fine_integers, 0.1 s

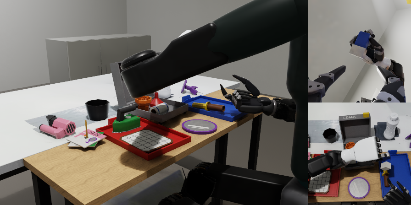R 332 -124 130, 50 40 77, 51 59 -63, 48, tips 21 63 204, 18 128 202, 3 69 135, -20 76 137, -43 84 138. L 409 -92 203, 7 -86 -50, -13 -50 85, 26, tips 6 88 185, 10 136 181, 20 97 133, 42 104 129, 65 111 125. Camera -164 746 349, 67 -68 -29, -72 -70 0
33240,-12407,13006,-6119,3506,-7241,4765,2147,6294,20424,1754,12833,20250,334,6863,13461,-2024,7619,13656,-4317,8406,13774,40942,-9249,20278,20954,-950,1526,2639,609,8789,18462,958,13643,18073,1959,9686,13263,4191,10390,12906,6469,11062,12517

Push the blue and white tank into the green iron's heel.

32947,-12930,12057,-6141,3823,-7035,5411,2145,6314,20424,1752,12816,20251,334,6863,13461,-2024,7619,13656,-4316,8407,13769,40676,-9811,20365,21159,-1764,2481,0,607,8780,18464,958,13643,18073,1959,9686,13263,4191,10390,12906,6468,11061,12514
